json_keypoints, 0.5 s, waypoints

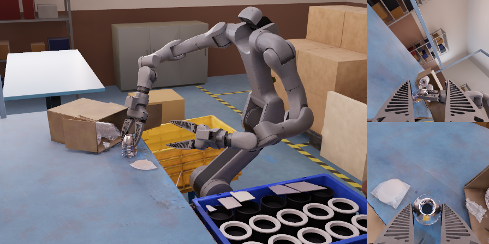R 566 -108 72, 38 32 -87, 64 -76 1, 70. L 457 194 208, 74 -67 -4, -29 -38 88, 87. Camera 968 1747 857, -32 -88 -34, -94 34 0
{"right": {"points": [520.6, -146.2, 176.6, 537.6, -74.1, 72.1, 595.3, -142.5, 72.7]}, "left": {"points": [367.9, 274.6, 213.7, 441.3, 173.9, 255.7, 472.3, 214.3, 161.2]}}

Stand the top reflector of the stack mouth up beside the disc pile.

{"right": {"points": [518.1, -148.8, 222.2, 540.0, -73.9, 121.9, 595.0, -137.0, 121.7]}, "left": {"points": [385.4, 255.6, 209.3, 465.5, 164.9, 261.2, 480.3, 182.0, 155.3]}}
